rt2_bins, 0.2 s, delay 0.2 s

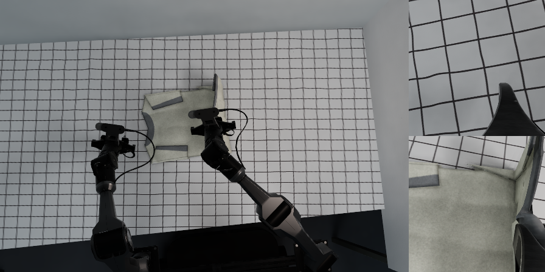R 488 32 166, 62 -2 -78, 8 -99 9, 12. L 443 371 92, 49 2 -87, -16 -98 -11, 41. Camera 240 65 1461, 14 0 -99, -4 -100 0

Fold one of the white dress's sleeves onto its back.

0 127 138 110 124 127 128 255 128 128 128 128 128 128 148
